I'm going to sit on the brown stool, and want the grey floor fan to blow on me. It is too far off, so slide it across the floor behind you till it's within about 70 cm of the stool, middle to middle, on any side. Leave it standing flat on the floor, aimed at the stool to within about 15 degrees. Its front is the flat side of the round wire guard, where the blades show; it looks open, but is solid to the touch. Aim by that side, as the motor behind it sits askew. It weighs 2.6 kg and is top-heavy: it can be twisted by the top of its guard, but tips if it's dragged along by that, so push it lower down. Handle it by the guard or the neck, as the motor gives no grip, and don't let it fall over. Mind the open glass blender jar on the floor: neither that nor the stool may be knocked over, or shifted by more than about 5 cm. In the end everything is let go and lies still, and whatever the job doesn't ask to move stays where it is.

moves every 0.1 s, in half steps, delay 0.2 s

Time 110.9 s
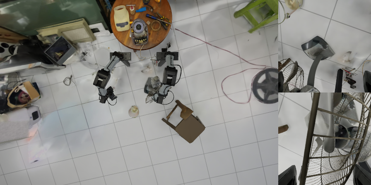C595 R544856218506600493428509568080 L418862215528595490450524584098

R498424487497494495500
R495376481492496497500
R495344473488496498500
R495336469486498498500
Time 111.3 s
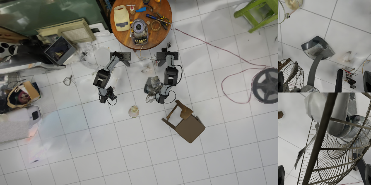C595 R547854222508600500423506564097 L418862215528595490450524584098

R497390481492498497500
R500446498
R501484506
R500490500
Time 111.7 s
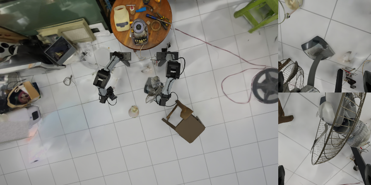C595 R546833217507600494423510563097 L418862215528595490450524584098

R497490491494498497500
R498490487492498497500
R498490486492498497500
R498490486492498499500
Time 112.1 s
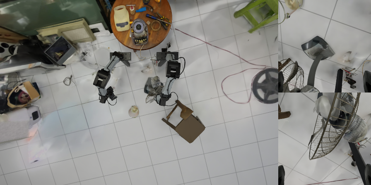C595 R546832220508600497423508563097 L418862215528595490450524584098

R500490486494498499500
R498492486494500501500
R498492487494500501500
R498492489
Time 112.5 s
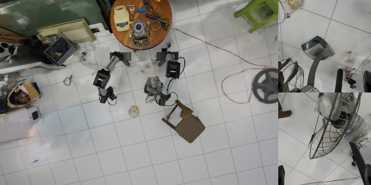C595 R546832219510599497423509563097 L418862215528595490450524584098

R499494492
R499494494
R499498496
hold
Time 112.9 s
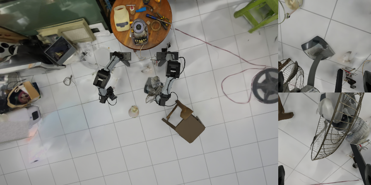C595 R546832218509599495423511562097 L418862215528595490450524584098

hold
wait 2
R479512504502512500500
R458524507502524500500
R446550507502536500500
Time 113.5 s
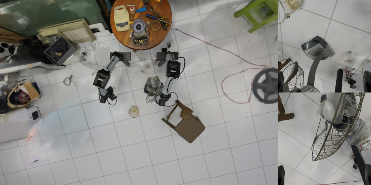C595 R546831218509599494423511563097 L418862215528595490450524584098

R448576507502546498500
R471578513507536497500
R493600517511532498500
R503608515511528498500
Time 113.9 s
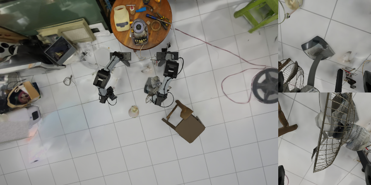C595 R537834216508599488434514574097 L418862215528595490450524584098

R504604513509526497500
R506602513508520499500
R508596512508514499500
R508584512508508501500
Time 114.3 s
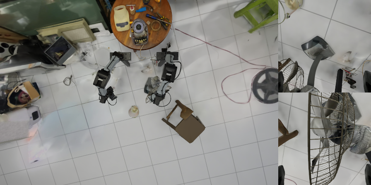C595 R536845216508599489444514582097 L418862215528595490450524584098

R509576516508504499500
R511556520508502499495
R508544522508502501495
R510538526510502500489
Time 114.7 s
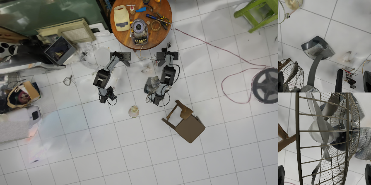C595 R536853214507599488447514584096 L418862215528595490450524584098

R511538530512502500489
R510538534514502500489
R510538534514502498489
R511534532512502500489
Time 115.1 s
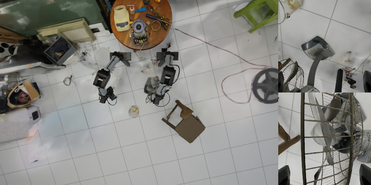C595 R536854213507599486448515584083 L418862215528595490450524584098

R506522521508500499489
R501508508504500501489
R498500498500500500489
R497498495500500500489
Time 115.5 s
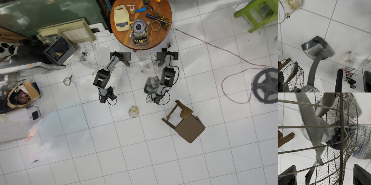C595 R538858218507599492448511585066 L418862215528595490450524584098

R496498497500500500489
R496498501502500500489
R498498502502500500489
R498498502502500500495
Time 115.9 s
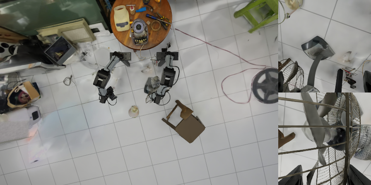C595 R538858217507599491447512584054 L418862215528595490450524584098

R498498502502500500495
R496494509500500500495
R493488515498498500505
R494486523496496499500
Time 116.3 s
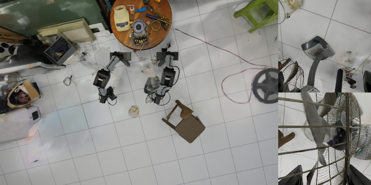C595 R538858217507599491447511584054 L418862215528595490450524584098

R494484532496492497500
R500484536496486497500
R504484537498480498500
R508486536501476496500
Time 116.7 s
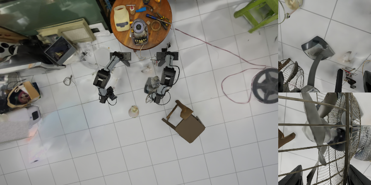C595 R538858218507599490446512583054 L418862215528595490450524584098

R512488537501472496500
R516488537500466498500
R519488540500460498500
R522488538500458500500
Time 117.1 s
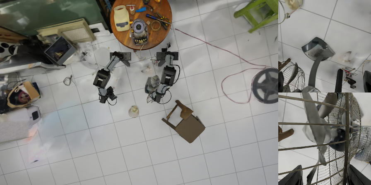C595 R540858220509599489440514579054 L418862215528595490450524584098

R524488537500456500500
R523488532500456500500
R519486530498456500500
R521488520498460500500
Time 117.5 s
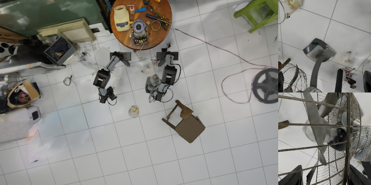C595 R543858224510599492430513570054 L418862215528595490450524584098

R525488510498460500500
R528492503498462502500
R533494500500462502500
R533494498500464502540
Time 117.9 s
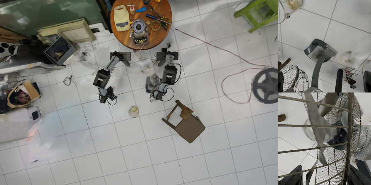C595 R544858226510599494425512566054 L418862215528595490450524584098

R531496497500466500540
R521480498498478498528
R507462497496490497505
R505416497496494497500
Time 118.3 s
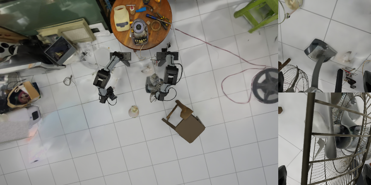C595 R547857226509600497417509555094 L418862215528595490450524584098

R504370491492496497500
R501340482490496498500
R501338482490496498500
R504394499496496497500
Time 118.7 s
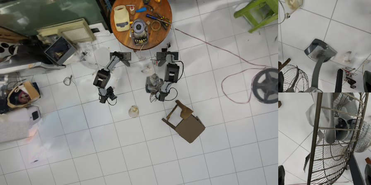C595 R548848227509600498416508553097 L418862215528595490450524584098

R505448515
R506482521505498495500
R506490513
R504488503
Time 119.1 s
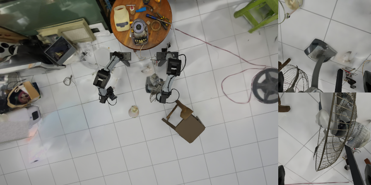C595 R547832224509600496415510552097 L418862215528595490450524584098

R504488499494498497500
R505488497494498497500
R505488497494498497500
R503492496
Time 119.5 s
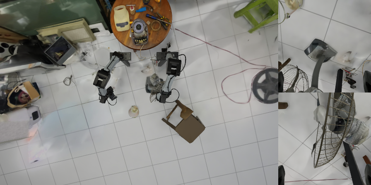C595 R547832226509600498415509552097 L418862215528595490450524584098

R502496498
hold
hold
hold
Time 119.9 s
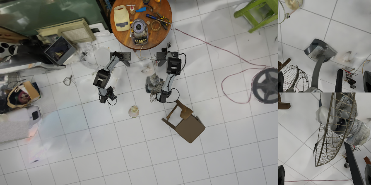C595 R547831226510599496415511552097 L418862215528595490450524584098

hold
hold
hold
hold
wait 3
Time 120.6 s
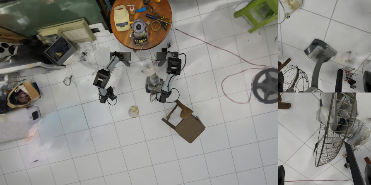C595 R548831225510599496415511552097 L418862215528595490450524584098

hold
hold
hold
hold
